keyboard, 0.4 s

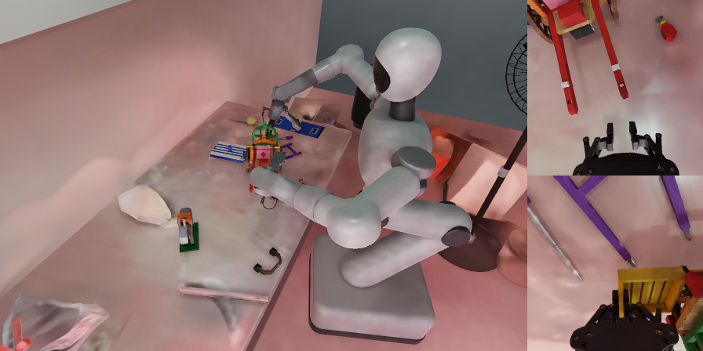R 11 946 1341, -26 97 3, -6 2 -100, 5. L 15 910 905, 4 82 57, 95 15 -28, 22. Camera 1016, 0 66 75, 100 0 0

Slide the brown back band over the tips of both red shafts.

R> x5 L> d4 f7 s44 k6 e3 j2 x1
